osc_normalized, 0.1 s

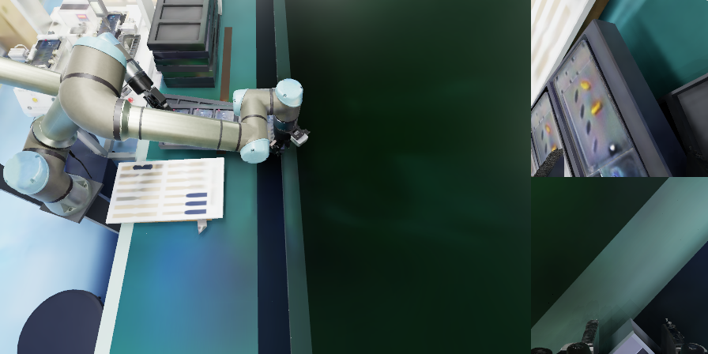R 403 -938 34, 0 0 -100, -87 48 0, 48. L 399 -474 57, -27 -68 -68, 24 64 -73, 88. Camera -120 -1033 915, 40 12 -91, 31 -95 1

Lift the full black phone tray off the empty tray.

[-0.001, -0.026, -0.014, 0.001, 0.000, 0.007, 0.66, -0.015, -0.025, -0.009, -0.015, 0.008, -0.007, -1.00]
